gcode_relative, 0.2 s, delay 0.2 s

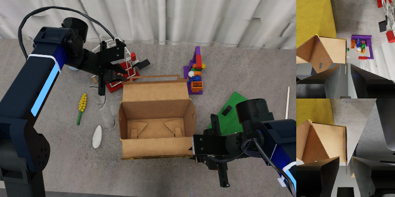R 243 -111 253, -3 68 -73, -100 -5 -1, 21. L 473 88 254, 4 -70 -71, 100 6 -1, 20. Camera 138 -3 873, 39 2 -92, 2 -100 -2

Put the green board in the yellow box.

T1 G91 G1 X-0.1 Y-0.3 Z0.3 A0.0 B0.3 C0.0 S21.4
T2 G91 G1 X0.4 Y0.0 Z0.3 A0.0 B0.0 C0.0 S20.8
